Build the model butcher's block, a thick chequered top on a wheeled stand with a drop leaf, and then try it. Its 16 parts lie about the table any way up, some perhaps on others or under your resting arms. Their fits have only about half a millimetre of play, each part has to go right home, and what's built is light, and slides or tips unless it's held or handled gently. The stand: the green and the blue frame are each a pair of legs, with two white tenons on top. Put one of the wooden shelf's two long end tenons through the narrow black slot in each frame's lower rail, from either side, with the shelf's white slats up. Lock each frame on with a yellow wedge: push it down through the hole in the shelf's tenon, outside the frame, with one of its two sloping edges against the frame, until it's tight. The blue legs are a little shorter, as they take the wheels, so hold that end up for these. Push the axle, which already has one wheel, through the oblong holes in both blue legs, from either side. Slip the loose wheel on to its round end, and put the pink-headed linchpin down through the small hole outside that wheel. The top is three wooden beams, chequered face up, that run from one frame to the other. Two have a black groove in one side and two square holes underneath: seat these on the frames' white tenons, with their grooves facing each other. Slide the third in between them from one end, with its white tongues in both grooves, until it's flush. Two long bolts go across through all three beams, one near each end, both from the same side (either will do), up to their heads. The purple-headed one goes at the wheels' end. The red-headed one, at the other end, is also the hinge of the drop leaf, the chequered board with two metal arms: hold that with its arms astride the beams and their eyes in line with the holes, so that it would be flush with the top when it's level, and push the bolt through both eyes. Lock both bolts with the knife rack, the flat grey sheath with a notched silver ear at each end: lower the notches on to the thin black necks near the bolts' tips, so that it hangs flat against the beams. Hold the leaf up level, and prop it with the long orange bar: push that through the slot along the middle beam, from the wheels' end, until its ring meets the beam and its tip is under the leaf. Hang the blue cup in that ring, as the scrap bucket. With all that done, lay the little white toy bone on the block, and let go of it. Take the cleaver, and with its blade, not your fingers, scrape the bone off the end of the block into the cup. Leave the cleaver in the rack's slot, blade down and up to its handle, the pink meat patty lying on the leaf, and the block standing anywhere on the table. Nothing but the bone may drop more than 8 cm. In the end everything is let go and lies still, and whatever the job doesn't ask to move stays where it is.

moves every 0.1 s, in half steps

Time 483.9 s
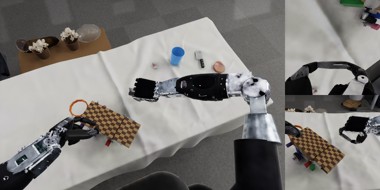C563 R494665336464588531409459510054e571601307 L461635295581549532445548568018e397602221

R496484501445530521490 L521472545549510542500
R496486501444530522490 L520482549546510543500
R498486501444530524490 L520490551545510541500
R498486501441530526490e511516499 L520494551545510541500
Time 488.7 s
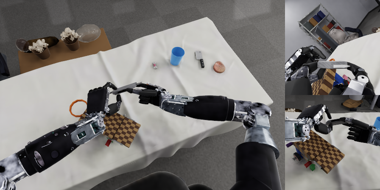C563 R487645335402498517511572569054e585628300 L474644329544554572464438569019e413616250

L503504503500502500496
hold
L502504501500500500493e500514500
L504504501500500500493e500516500
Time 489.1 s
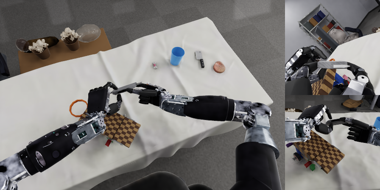C563 R487645335402498517511572569054e585628300 L475644330544554572465437569018e414617251

L502504501498500499486
L500500500500500500489
L500500500500500500494
L500500500500500500494
L500500500500500500494
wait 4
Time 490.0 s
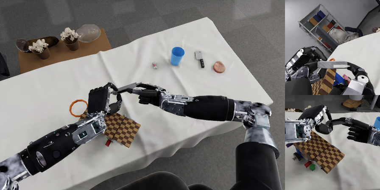C563 R487645335401498517511572569054e585628300 L475645330544555571464438570011e414618251

R500500500500500500520
R500498500500500500520
R500500500500500500515
R500500500500500500505
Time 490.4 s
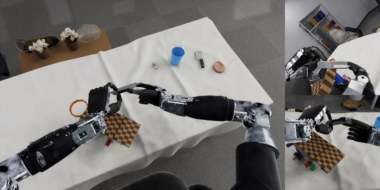C563 R487644335401498517511572569061e585628300 L475645330544555571464438570011e414618251

hold
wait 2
R509500498
R518500496
R535500495
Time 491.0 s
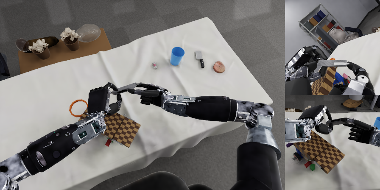C563 R489644334401498517511572569061e587627299 L475645330544555571464438570011e414618251

R550500492
R556502492
R556502492
R533502494
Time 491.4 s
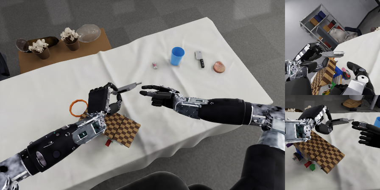C563 R500645333401498517511572569061e595623295 L475645330544555571464438570011e414618251

R511502499
hold
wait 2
R524504533500506485505
R548510569499510471505
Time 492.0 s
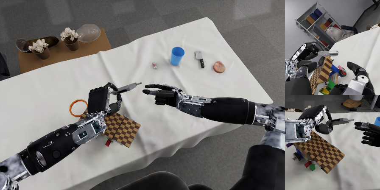C563 R503646337402506519518572568062e597621294 L475645330544555571464438570011e414617250

R563510591502516461506 L491498496490512508494
R566510596504518455505 L482496489480522513494
R566510596503518449506 L473486493476528519494
R564512594504520445506 L475490491469534523494
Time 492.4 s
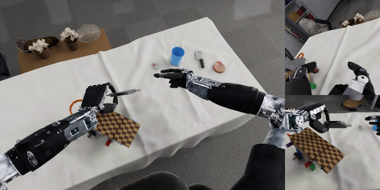C563 R517649356414539531550559564065e596615296 L472645327549571551485449585011e413609249

R564510594505520443507 L473486493466538526494
R562510593503520443506 L473486493464540526494
R560508594502520445506 L474488495466538526494
R558510594504520447506 L479490494466540526494
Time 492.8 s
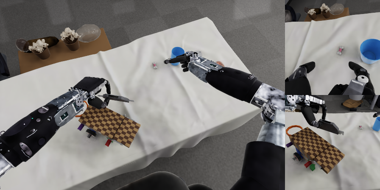C563 R532652376443570543578530555069e589612301 L467644325544589513520476595011e416600251

R557510590503518451506 L479490492469536523494
R554512587502516455505e427488534 L479492494472532521494
R540516568503512464505e428492529 L483508493479524515494
R525514554503510472505 L489520493487516511494
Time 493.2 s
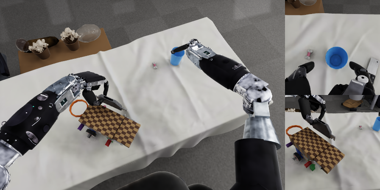C563 R542655391469582548588506546072e577611306 L463643324533594489541496591011e422597254

R508526531500504485500 L494530492492508506494
R496530515 L498532493
R497518505 L497520495
R500506500 L499508498
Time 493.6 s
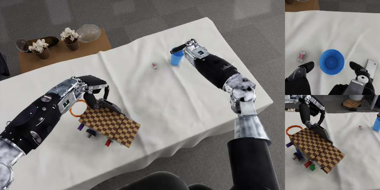C563 R542660395475584549589501545073e569614308 L462648322530594485544501590011e422599255

hold
hold
L496506499
L494512498500496500494
L496510499
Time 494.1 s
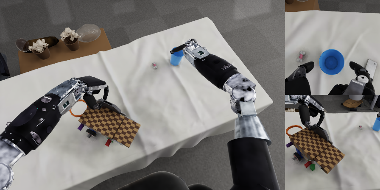C563 R542660395475584549589500545073e569614308 L462649322530594485543500590011e422600255

L498504499
hold
hold
L501500498
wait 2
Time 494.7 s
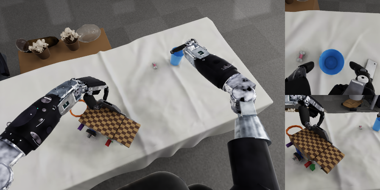C563 R542660395475584549589500545073e569614308 L462650322530594485543500590011e422600255

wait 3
L500504500
L500508500
L502510501500502500494
L502510501
L502510501
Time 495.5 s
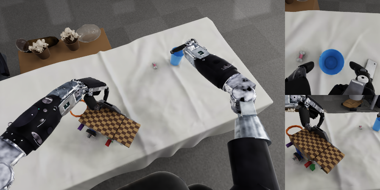C563 R542660395475584549589500545073e569614308 L462651322530594485543500590011e422601255

L501508498
L502508501
L501510502498504499494
L502510501
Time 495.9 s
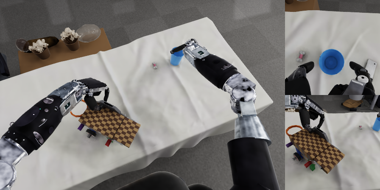C563 R542660395475584549589500545073e569614308 L462653322531594485544500590011e422602256

L501510498500500500494
L501508498
L500506500
hold
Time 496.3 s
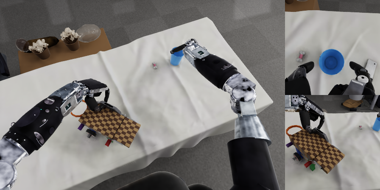C563 R542660395475584549589500545073e569614308 L462654322531594485544500590011e422602256

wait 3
L500502500500500500514
L501500498500500500505
L501500498500500500511
L500498500500500500510
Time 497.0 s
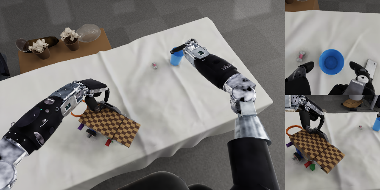C563 R542660395475584549589500545073e569614308 L462654322531594485544500590013e422602256

L500488500500500500505
L500478500
L497464497
L493456494
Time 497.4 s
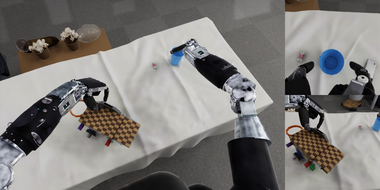C563 R542660395475584549589500545073e569614308 L461650321530594484544501590015e421600255

L491454494
L492454492
L495470495
L500484500
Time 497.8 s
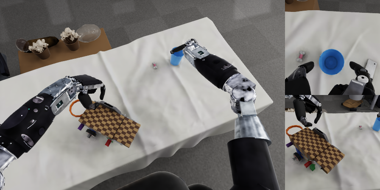C563 R542660395475584549589500545073e569614308 L460644320530594485544500590015e420597253

L502492501
L502494501
L502494501
L502494501
L500494500
hold
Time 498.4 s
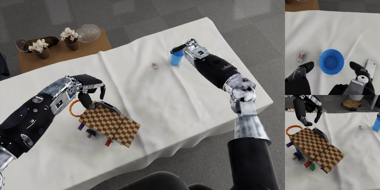C563 R542660395475584549589500545073e569614308 L460644320530594485544500590015e420597253

hold
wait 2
R497514503
R497524505
R495524503
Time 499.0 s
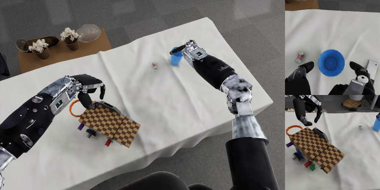C563 R542663396476584549589500545073e567616308 L460643320531594485544500590015e420597253

R498520501
R498518501
R497516503
R497514503
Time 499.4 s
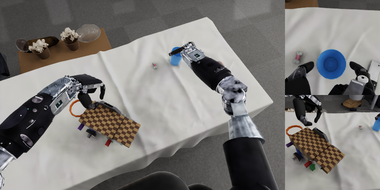C563 R542666397476584549589500545073e565618309 L460643320531594485544500590015e420597253

R498510501
R500510500
R499510502
R498512501
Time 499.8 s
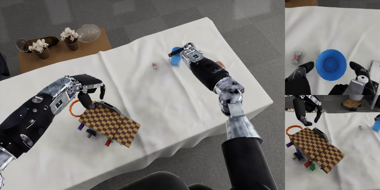C563 R541667397476584549589500545073e563619309 L460643320531594485544500590015e420597253

R498508501
R500504500500500500485
R500502500500500500485
R498502499500500500460
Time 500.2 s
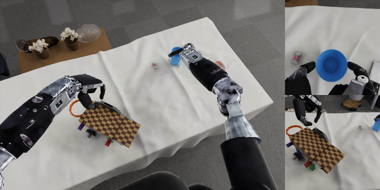C563 R541668397476584549589500545063e562620309 L460643320531594485544500590015e420597253

R500502500500500500460
R500502500500500500460
R500500500500500500460
R500500500500500500460
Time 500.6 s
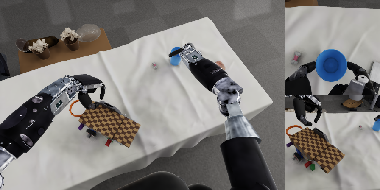C563 R541668397476584549589500545061e563620309 L460643320531594485544500590015e420597253

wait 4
R501484496
R500468494
R501450488
R499440481
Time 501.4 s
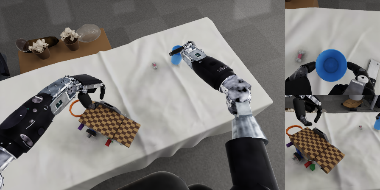C563 R541662395476584549589499545061e568616308 L460643320531594485544500590015e420597253

R501460490
R500484500
hold
hold
R479458486500494500490 L461506490508490502505
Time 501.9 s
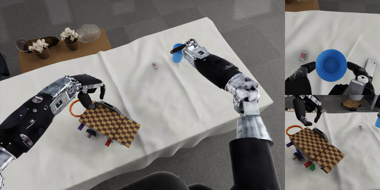C563 R541657393476584548589499546061e572612308 L459644320531594487543499590015e418596251

R458418470500486500490 L421510477518482503505
R443394464503480503490 L394514470524474504506
R440392459503478503490 L391516467528470505506
R423412448504476501490e505432489 L389516464531466506507
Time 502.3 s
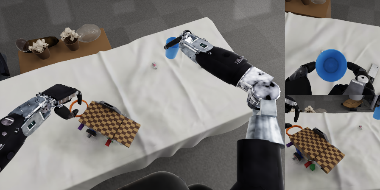C563 R531641386470584545583499556061e576603306 L441645315529596508528484595018e407595239

R411432439504474501490e492436492 L389516464533464507506
R404450433504470499490 L389518464533464507507e453524411
R401462430504470501490 L390518463536462505506e461528413
R397476427502468501490 L392520463536460503508
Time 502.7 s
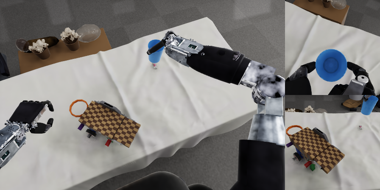C563 R509630371460583539568498574061e573593305 L415648308516588544500455589024e397599219

R393482426502466501490e461462500 L392520463535460507507
R393490426502466501490e451458497 L392520463533462507507
R395490427504466499490 L392522463533464507506
R396496425504466499490 L390522463530466506507
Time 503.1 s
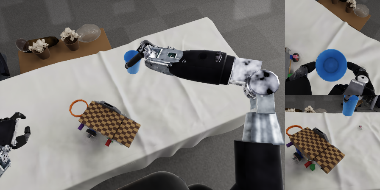C563 R490628357452582530550497586061e565588305 L396650302499575567483434573029e395601208

R394498424502466501490 L390520463528468505506
R392496424502468501490e427472493 L403516468524474504506
R394498424502470501490e419466487 L416518472520478503505e496526484
R393496426504470499490 L453512483510488503500e497522489
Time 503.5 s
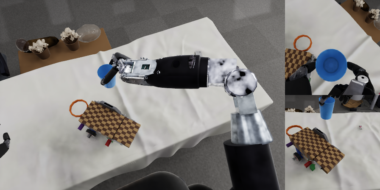C563 R465628340446582518526496596061e549584304 L375653295482560578472421554033e394605204

R393500426504472501490 L486512490
R395506427502476501490
R397508427502476501490e411496470
R417516439502480501490e423498471
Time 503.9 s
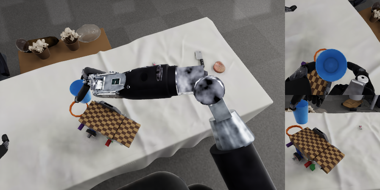C563 R444630325443581509509495599061e533585301 L374653295481560578472421554033e394606203

R436524454502484499490
R467534477500492500490
R490538491
R500522500
